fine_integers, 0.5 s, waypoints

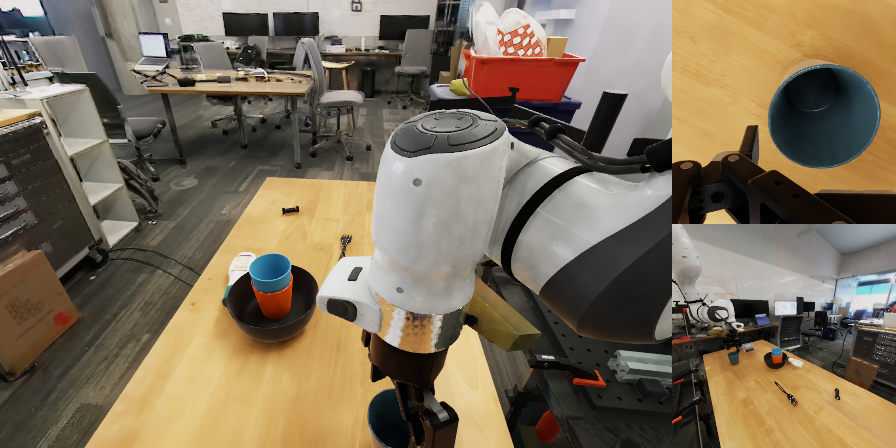R 414 233 102, 0 1 -100, -49 87 1, 88. Camera 458 451 507, 11 -84 -54, -99 -13 0
41355,23262,10204,7895,-30374,-96,8840

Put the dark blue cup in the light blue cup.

40860,22984,7238,7915,-30399,42,8840
